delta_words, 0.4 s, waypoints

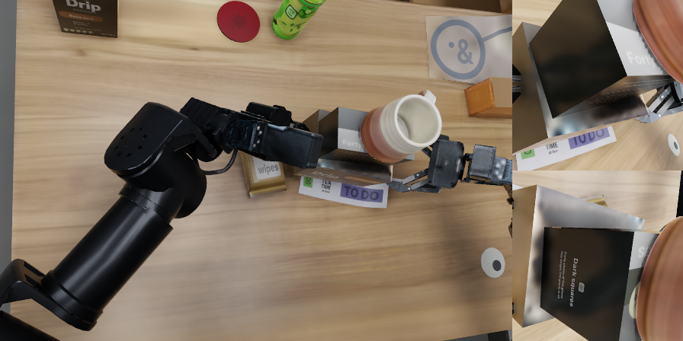R 445 645 165, -76 60 23, 13 -20 97, 74. L 274 640 190, 84 53 13, -12 41 -90, 4. Camera 762, 29 94 18, 96 -29 0

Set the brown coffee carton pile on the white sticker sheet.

R right 40 down 1 near 14 tipaway 1 cw 1 tipleft 1 close 1 L right 56 up 1 near 14 cw 3 tipright 2 close 1
